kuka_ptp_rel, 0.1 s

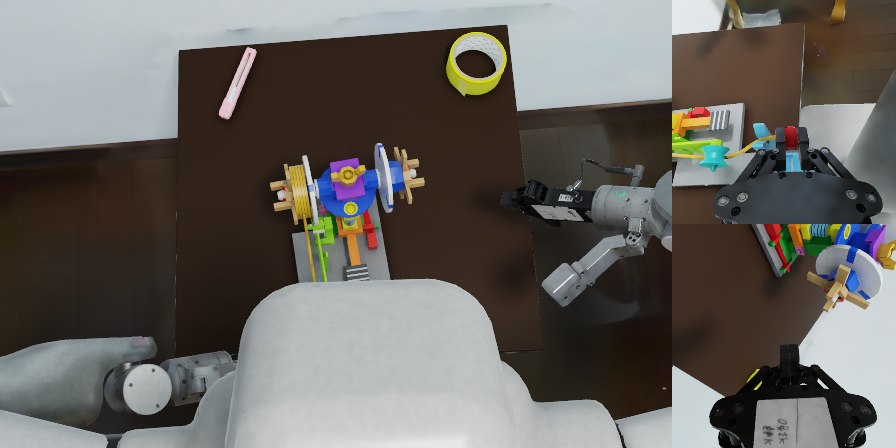R joints 55 76 -97 -95 -44 -32 -9, 360 -228 192, 30 70 -65, 26 59 76, 0. L joints -38 64 112 -113 -14 -13 5, 159 43 153, 19 -85 -49, -98 -12 -17, 10. Camera 10 23 1291, 28 -1 -96, -3 -100 0

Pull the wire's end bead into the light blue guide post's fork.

L: PTP_REL {A1 1.67, A2 -0.24, A3 -1.46, A4 0.67, A5 1.12, A6 -0.18, A7 0.23}
L: GRIP(0.0)
